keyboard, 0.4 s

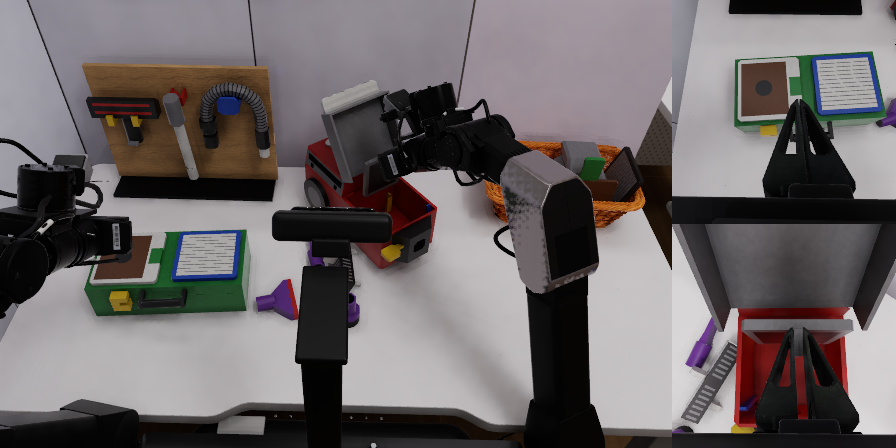R 94 673 824, -45 61 65, 83 1 56, 6. L -328 606 592, 2 57 82, 100 0 -3, 0. Camera 859, 0 71 70, 100 0 0

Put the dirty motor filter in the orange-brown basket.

R> d2 x6
